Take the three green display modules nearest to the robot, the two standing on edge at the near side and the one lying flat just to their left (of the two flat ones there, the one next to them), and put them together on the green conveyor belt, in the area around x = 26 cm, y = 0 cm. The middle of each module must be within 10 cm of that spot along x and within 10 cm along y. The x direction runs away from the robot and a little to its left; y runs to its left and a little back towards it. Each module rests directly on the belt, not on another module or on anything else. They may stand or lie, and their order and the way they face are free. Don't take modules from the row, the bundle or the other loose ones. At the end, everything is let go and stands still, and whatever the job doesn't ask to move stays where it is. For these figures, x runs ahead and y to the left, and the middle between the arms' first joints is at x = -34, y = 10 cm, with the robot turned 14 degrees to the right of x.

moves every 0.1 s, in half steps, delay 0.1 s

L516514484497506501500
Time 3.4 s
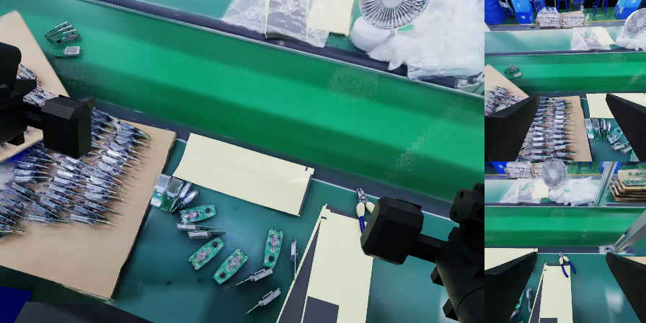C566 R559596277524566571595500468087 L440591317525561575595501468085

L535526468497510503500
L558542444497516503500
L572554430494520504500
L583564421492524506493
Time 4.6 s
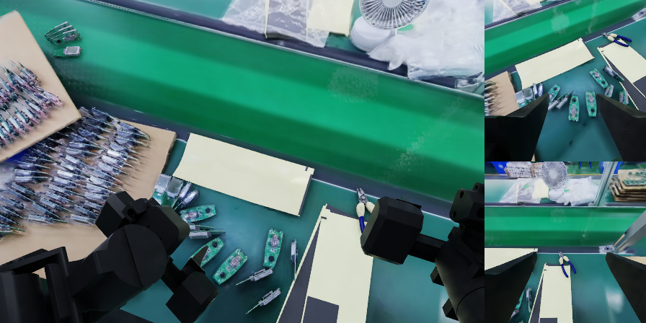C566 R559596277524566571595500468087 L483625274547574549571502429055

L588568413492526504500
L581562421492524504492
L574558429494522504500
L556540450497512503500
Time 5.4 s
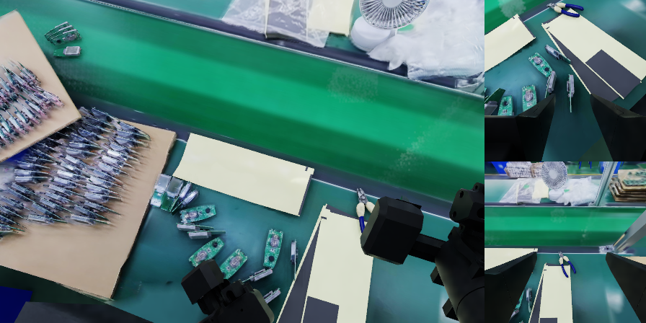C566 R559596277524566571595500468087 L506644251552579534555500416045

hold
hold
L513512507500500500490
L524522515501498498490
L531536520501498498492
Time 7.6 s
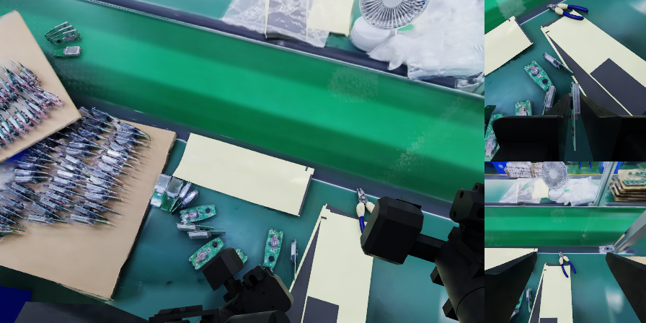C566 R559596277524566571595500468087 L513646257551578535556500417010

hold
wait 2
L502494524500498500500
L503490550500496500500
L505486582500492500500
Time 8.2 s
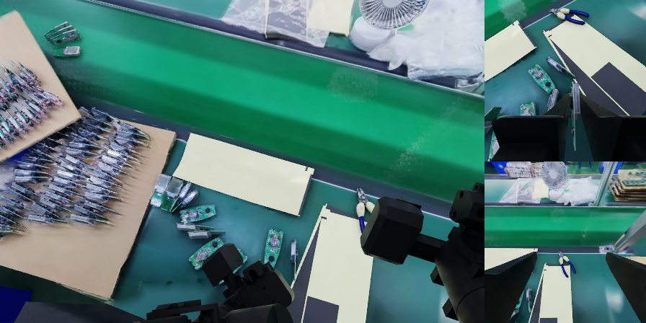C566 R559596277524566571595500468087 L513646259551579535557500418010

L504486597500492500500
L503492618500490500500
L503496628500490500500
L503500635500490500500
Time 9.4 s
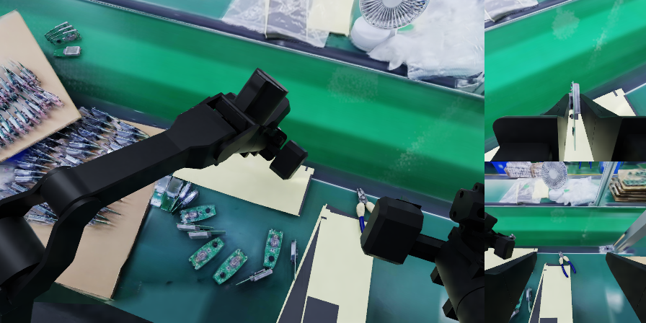C566 R559596277524566571595500468087 L516647334542579544573499431010

L514548586
L515558552
L512556532
L507538515
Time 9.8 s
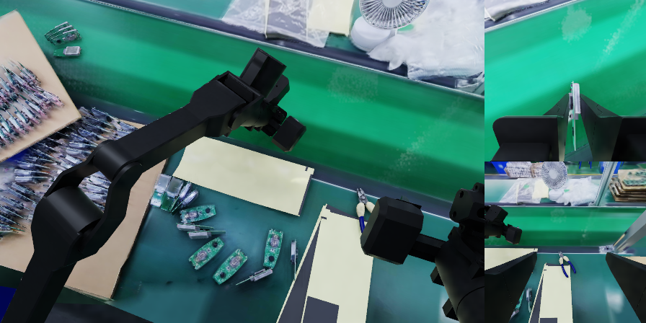C566 R559596277524566571595500468087 L518657349541580544574499432010

L504522506
L502508501501500498518
L499502502501500498518
L500500500500500500512
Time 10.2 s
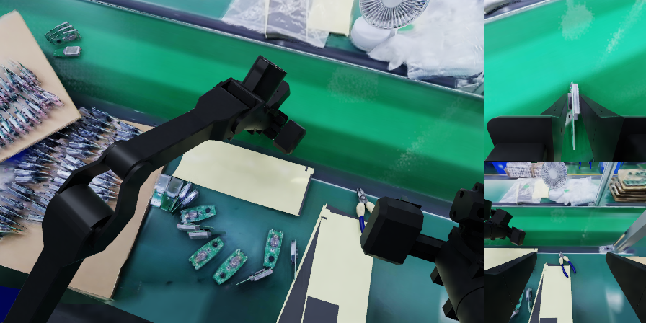C566 R559596277524566571595500468087 L519662350542579544574499432022

hold
L501496503
hold
hold
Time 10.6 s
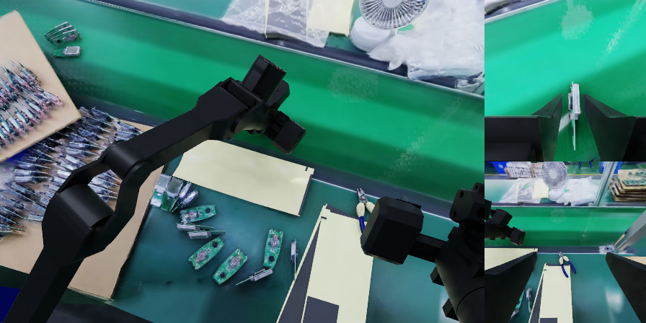C566 R559596277524566571595500468087 L519661350542579544574498432026

hold
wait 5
L494472492
L486448485
L479426452500506500500
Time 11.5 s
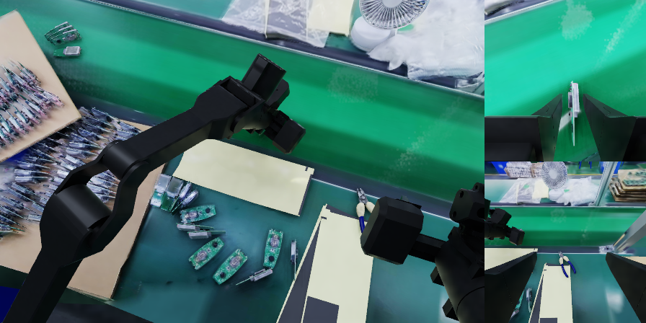C566 R559596277524566571595500468087 L518659349542580544573498432026

L474418423501510498500
L477450386500518500500
L483480362500522500500
L483500352500524500500
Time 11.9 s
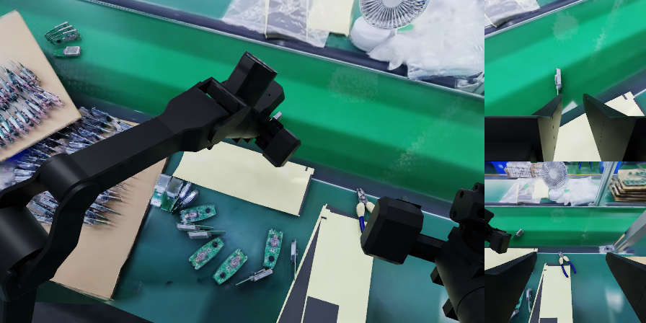C566 R559596277524566571595500468087 L513645332546579540568498426026

L483502352500524500500
L483500356502522501500
L483502356500522500500
L484500354500524500500
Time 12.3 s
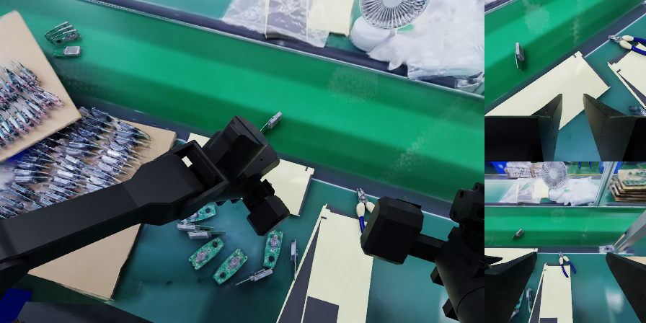C566 R559596277524566571595500468087 L510645302552579532554499416026

L482502354500522500500
L482508366500518500500
L485514376500516500500
L490514409500510500500
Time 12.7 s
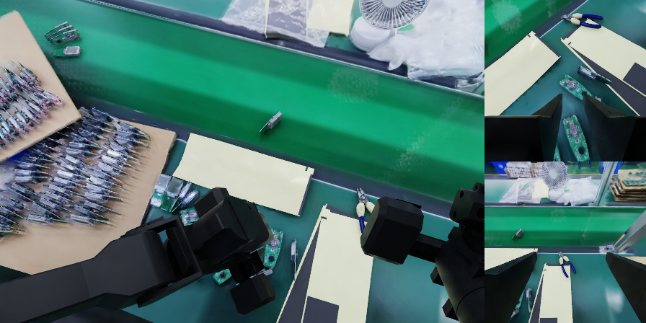C566 R559596277524566571595500468087 L507645274556579524541499409026

L491512435
L495508473
L499502491
hold
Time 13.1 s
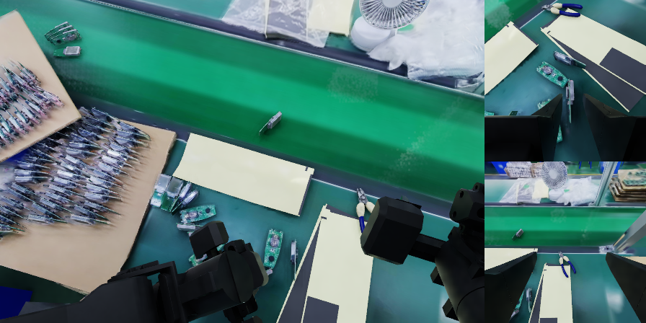C566 R559596277524566571595500468087 L505647263557579523538499408026

hold
hold
L509510505
L516522510500498500500
L518534509
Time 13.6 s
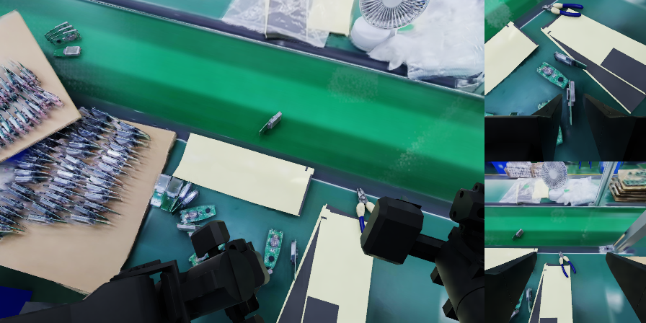C566 R559596277524566571595500468087 L506648264557579523539499408026

L516538508
L511538504
L508534503
L502526501
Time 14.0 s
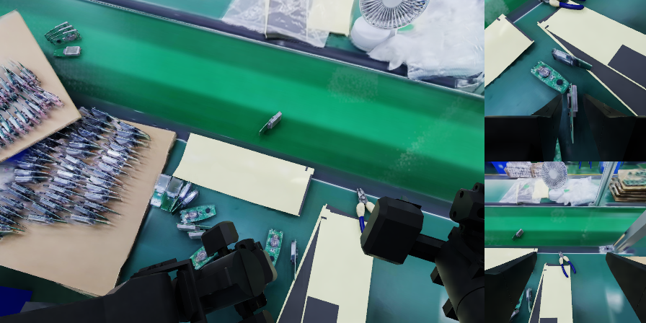C566 R559596277524566571595500468087 L509655265557579523539499408026

L502518501
L500508500500498500481
L500502500500498500481
L500500500500500500492
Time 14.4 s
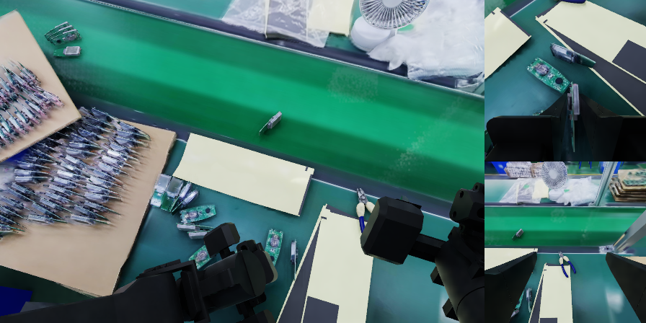C566 R559596277524566571595500468087 L509658265557579524539499408012

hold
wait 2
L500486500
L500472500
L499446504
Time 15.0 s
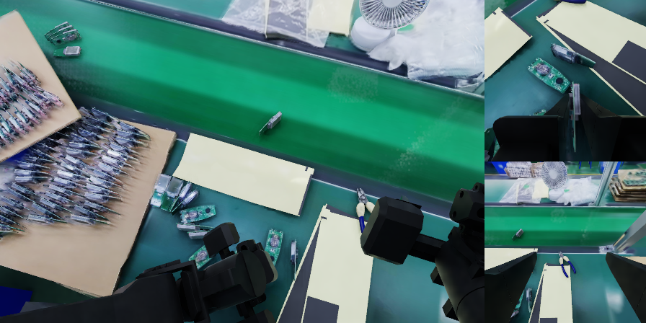C566 R559596277524566571595500468087 L509657265557579524540499408009

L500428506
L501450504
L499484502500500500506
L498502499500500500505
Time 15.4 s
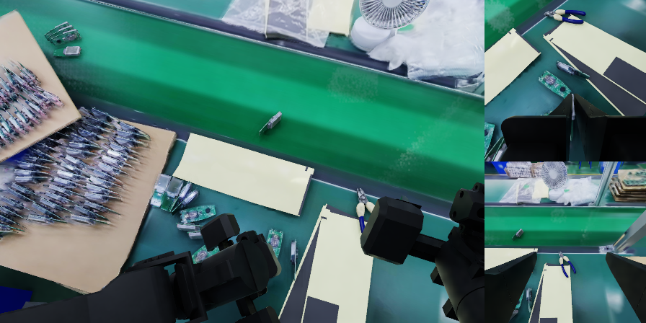C566 R559596277524566571595500468087 L510646266557579524540499408003

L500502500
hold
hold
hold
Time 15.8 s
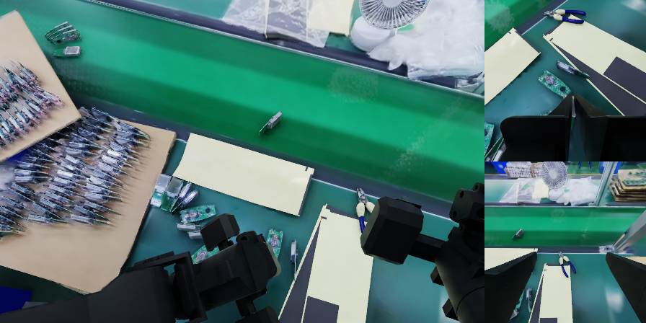C566 R559596277524566571595500468087 L510647266557579524540499408003

hold
L489498496500512500522
L479498493500522500522
L477494494500526500528
